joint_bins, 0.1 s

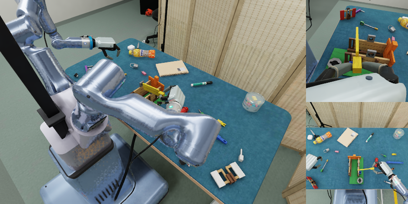R joints 17 -74 20 -105 -86 47 21, 342 -137 181, -5 89 -46, 99 11 11, 15, tips -6 77 132, -4 117 138, -12 86 85, -30 85 81, -49 91 78. L joints -38 -56 9 -102 79 69 5, 381 279 185, 15 -33 -93, 92 -30 26, 25, tips -8 70 134, -6 120 141, 5 86 86, 23 87 81, 41 93 79. Camera -130 -521 780, 49 47 -73, 68 -73 0

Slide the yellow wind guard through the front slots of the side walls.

126 123 124 137 120 132 139 0 128 128 128 128 128 128 128 128 128 128 128 128 128 128 128 128 128 128 128 128 128 128 74 128 128 128 128 128 128 128 128 128 128 128 128 128 128 128
